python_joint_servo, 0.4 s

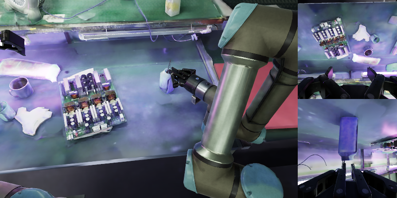R joints 65 -49 145 -255 -36 -17, 528 -163 144, 83 51 -21, -53 85 1, 15. L joints 72 -128 112 -104 -83 -14, 372 356 430, 50 -2 -87, 4 100 -1, 87. Camera -115 14 807, 60 -7 -80, -11 -99 0
right.servo_j([1.137, -0.858, 2.526, -4.444, -0.620, -0.294])
right.gripper.move(0.015)
left.servo_j([1.250, -2.226, 1.961, -1.817, -1.445, -0.245])
left.gripper.move(0.087)

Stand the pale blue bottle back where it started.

right.servo_j([1.035, -1.064, 2.698, -3.988, -0.624, -0.644])
right.gripper.move(0.055)
left.gripper.move(0.088)
